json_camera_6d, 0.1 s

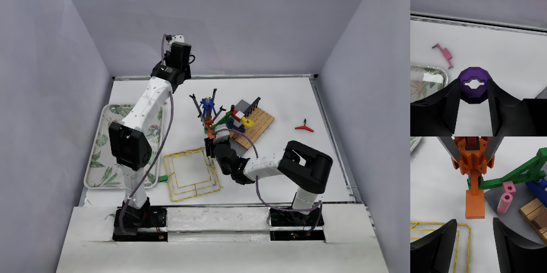R 34 17 982, -30 -67 68, 95 -27 16, 49. L -106 -265 932, -12 -49 87, 99 -14 6, 35. Camera 959, 0 -50 -87
{"right": {"position": [0.034, 0.017, 0.982], "rotation": [-0.080, -0.689, -0.721, 0.949, -0.273, 0.156], "gripper": 0.049}, "left": {"position": [-0.106, -0.265, 0.932], "rotation": [-0.092, -0.863, -0.496, 0.989, -0.137, 0.057], "gripper": 0.035}}

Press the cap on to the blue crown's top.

{"right": {"position": [0.034, 0.017, 0.982], "rotation": [-0.080, -0.687, -0.722, 0.949, -0.273, 0.155], "gripper": 0.050}, "left": {"position": [-0.101, -0.254, 0.864], "rotation": [-0.133, -0.821, -0.555, 0.973, -0.216, 0.086], "gripper": 0.000}}
